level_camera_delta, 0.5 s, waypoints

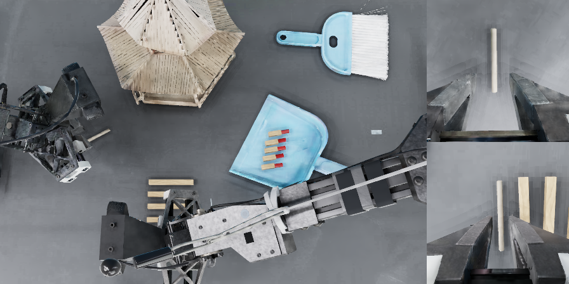R -79 785 52, -32 95 -1, 0 1 100, 13. L -229 786 231, 31 93 18, 49 0 -87, 27. Camera 809, -1 96 27, 100 1 0

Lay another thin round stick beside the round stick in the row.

R519474497501499497499 L500500500500500500499
